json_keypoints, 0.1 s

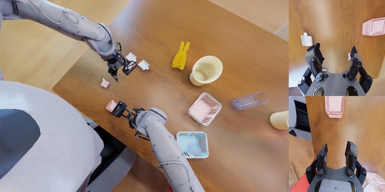R 243 -51 115, -12 39 -92, 96 27 -1, 60. L 357 163 121, 4 -42 -91, -99 -12 1, 88. Camera 223 -144 847, 18 18 -97, 73 -68 1
{"right": {"points": [256.4, -97.2, 225.0, 204.0, -61.7, 115.5, 281.0, -40.1, 114.9]}, "left": {"points": [351.7, 213.3, 229.6, 303.1, 157.0, 121.2, 410.0, 169.4, 120.2]}}

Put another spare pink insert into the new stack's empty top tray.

{"right": {"points": [267.0, -124.2, 228.7, 215.4, -87.2, 119.2, 293.6, -66.6, 119.2]}, "left": {"points": [351.9, 213.2, 229.8, 302.7, 156.7, 121.4, 410.9, 169.3, 120.4]}}
